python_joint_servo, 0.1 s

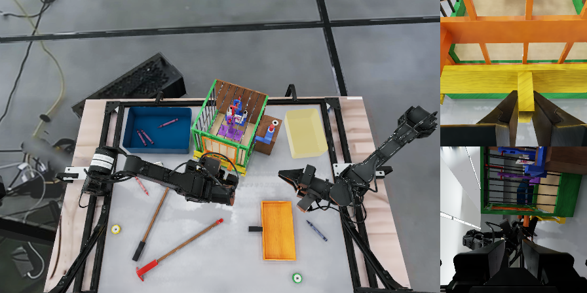R joints 40 45 13 18 64 -82, -11 -190 191, 43 89 -15, 1 -17 -98, 26. L joints -9 119 82 -39 -49 -71, 58 18 73, 71 -29 -64, -37 -93 1, 10. Camera -277 -1 1026, 40 1 -92, -1 -100 -1
right.servo_j([0.705, 0.785, 0.232, 0.309, 1.123, -1.423])
right.gripper.move(0.026)
left.servo_j([-0.160, 2.076, 1.430, -0.673, -0.847, -1.244])
left.gripper.move(0.010)

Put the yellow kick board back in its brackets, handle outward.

left.servo_j([-0.159, 2.083, 1.421, -0.661, -0.848, -1.254])
left.gripper.move(0.000)
